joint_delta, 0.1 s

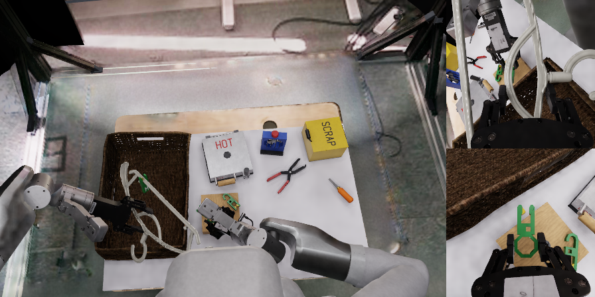R joints 23 40 -72 -124 47 45 -30, 307 27 101, 50 51 -70, 79 -60 13, 29. L joints -90 79 114 -98 -37 -52 -64, 281 201 236, -21 -83 -51, -70 49 -51, 48. Camera 14 -5 1238, 41 -1 -91, -7 -100 -2

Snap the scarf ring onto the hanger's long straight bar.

R565539455496423469588471 L500500500500500500500460
